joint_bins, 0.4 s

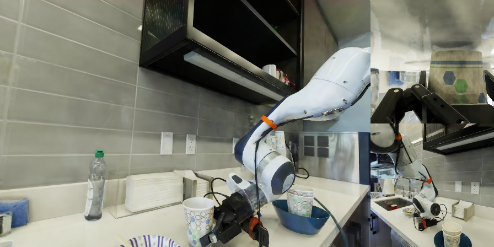R joints -28 28 28 -126 86 134 -146, 587 166 35, 33 83 -45, -93 36 0, 69. Camera 235 532 289, 76 -65 8, -65 -75 7

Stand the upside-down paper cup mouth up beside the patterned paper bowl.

128 128 128 127 130 129 126 209
